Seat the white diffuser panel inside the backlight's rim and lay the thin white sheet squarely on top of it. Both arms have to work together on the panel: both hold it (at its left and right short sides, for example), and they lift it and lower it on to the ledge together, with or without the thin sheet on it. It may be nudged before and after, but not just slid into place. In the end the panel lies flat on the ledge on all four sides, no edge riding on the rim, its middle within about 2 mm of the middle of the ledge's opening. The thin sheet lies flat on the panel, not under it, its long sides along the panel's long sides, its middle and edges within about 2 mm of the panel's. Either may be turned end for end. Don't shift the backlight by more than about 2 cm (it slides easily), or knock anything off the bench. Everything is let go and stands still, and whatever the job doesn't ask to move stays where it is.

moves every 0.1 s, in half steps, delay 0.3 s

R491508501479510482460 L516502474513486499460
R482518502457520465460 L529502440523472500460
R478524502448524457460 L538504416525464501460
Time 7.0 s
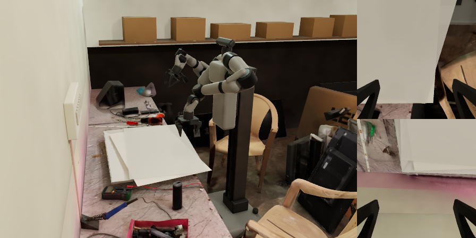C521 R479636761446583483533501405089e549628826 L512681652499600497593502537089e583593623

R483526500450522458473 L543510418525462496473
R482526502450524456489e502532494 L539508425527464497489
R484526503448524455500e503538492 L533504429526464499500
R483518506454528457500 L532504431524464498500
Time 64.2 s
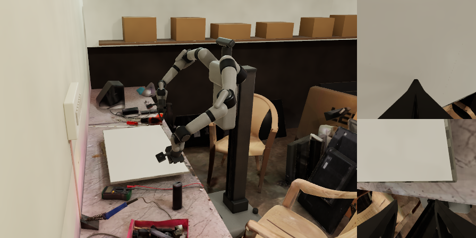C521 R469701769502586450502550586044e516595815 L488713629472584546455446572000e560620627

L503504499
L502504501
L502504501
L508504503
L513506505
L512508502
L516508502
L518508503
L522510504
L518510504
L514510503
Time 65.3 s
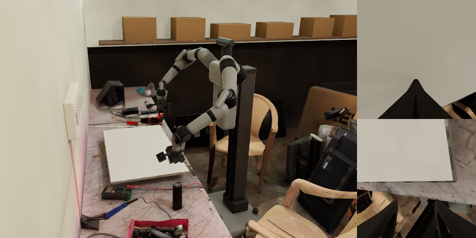C521 R469701769502586450502550586044e516595815 L489713630471584546456446571000e561620626

L512510502
L511510504
L511510504
L511510504
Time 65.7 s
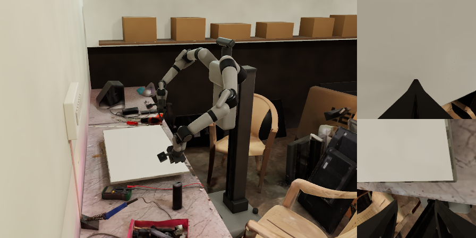C521 R469701769502586450502550586044e516595815 L490713630471584546456445571000e562619626

L510508502
L508508503
L508508503
L508508503
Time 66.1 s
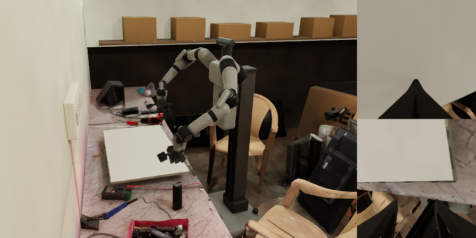C521 R469701769502586450502550586044e516595815 L490713630471584546456445571000e562619626

L508508503
L506506502
L506506502
L506506502
L503502503
L499498502
L497496501
L496492500
L495480502
L493468502
L518450485499500502540
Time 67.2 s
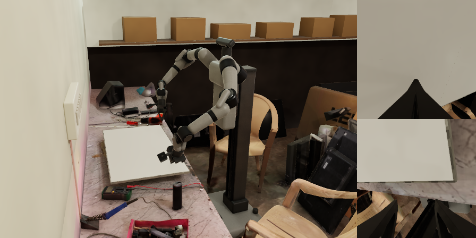C521 R469701769502586450502550586044e516595815 L490713630471584546455446571000e563619626

L537430469499500504540
L553444449497498503536
L550464452497498503515
L542478467
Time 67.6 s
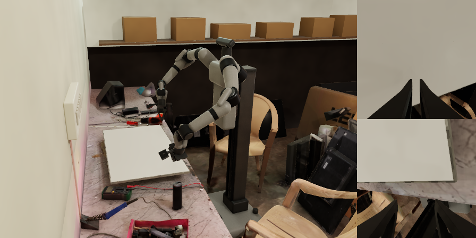C521 R469701769502586450502550586044e516595815 L494708631474584548456446571019e565616624

L521484482
L512486485
L514488486
L517490483
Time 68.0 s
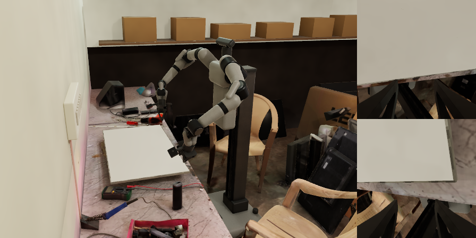C521 R469701769502586450502550586044e516595815 L505703623474585546454447572044e574608622

L515490482
L507490488
L503490492
L503490492
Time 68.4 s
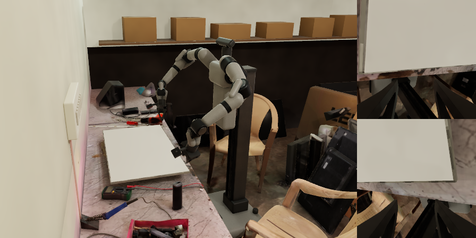C521 R469701769502586450502550586044e516595815 L509702621473585546455447572044e577606621

L501490492
L501490492
L500490494
L498492493
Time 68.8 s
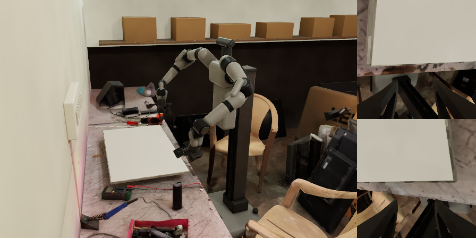C521 R469701769502586450502550586044e516595815 L511702620473585546455447571044e578605621

L494492493
L491492497
L491490497
L491490497
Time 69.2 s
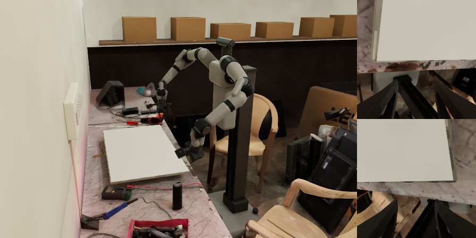C521 R469701769502586450502550586044e516595815 L513702619474585546455447572044e579604621

L491492497
L492494497
L496498499
hold
hold
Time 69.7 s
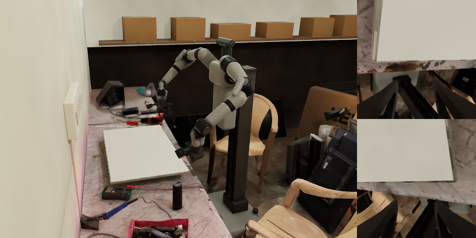C521 R469701769502586450502550586044e516595815 L513702619473584546455446571044e579604621

hold
hold
hold
hold
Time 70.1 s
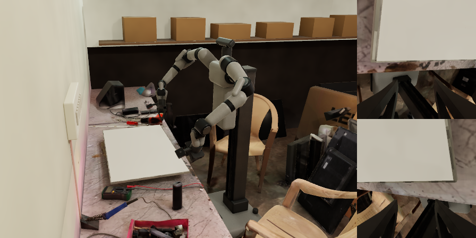C521 R469701769502586450502550586044e516595815 L513702619473584546455446571044e579604621

hold
hold
hold
hold
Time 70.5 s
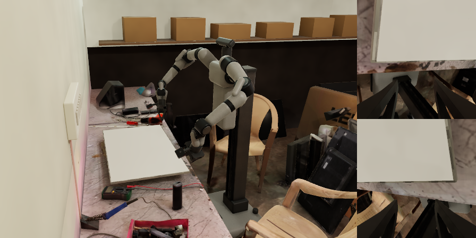C521 R469701769502586450502550586044e516595815 L513701619473584546455446571044e579604621

hold
hold
hold
hold
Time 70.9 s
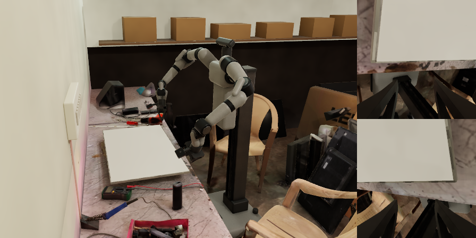C521 R469701769502586450502550586044e516595815 L513701619473584546455446571044e579604621

done
